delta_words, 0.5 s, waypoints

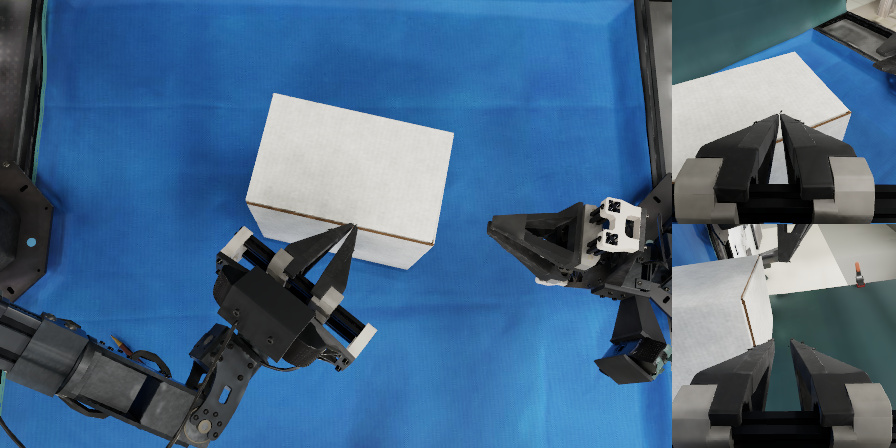R 179 567 114, -98 -1 22, 4 -99 11, 11. L 22 553 104, 61 24 76, 78 1 -63, 0. Camera 789, 2 98 20, 100 -2 0

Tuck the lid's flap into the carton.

R right 0 tipaway 0 open 1 L left 4 up 17 near 6 tipnear 1 tipright 1
